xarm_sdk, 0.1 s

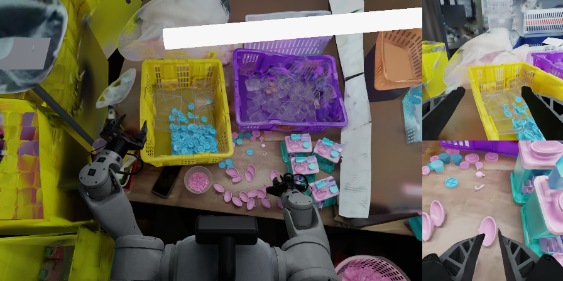R 340 -249 55, 65 6 -75, 9 -100 0, 24. L 460 308 324, 94 -24 -24, -25 -97 -2, 82. Camera 16 27 1188, 39 1 -92, 3 -100 0
right.set_servo_cartesian([339.8, -248.5, 54.8, -179.8, -41.1, 5.3])
right.set_gripper_position(250)
left.set_servo_cartesian([460.3, 308.2, 324.0, -175.0, -75.9, -19.5])
left.set_gripper_position(850)

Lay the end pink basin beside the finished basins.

right.set_servo_cartesian([337.6, -248.8, 90.2, -179.6, -41.5, 4.9])
right.set_gripper_position(246)
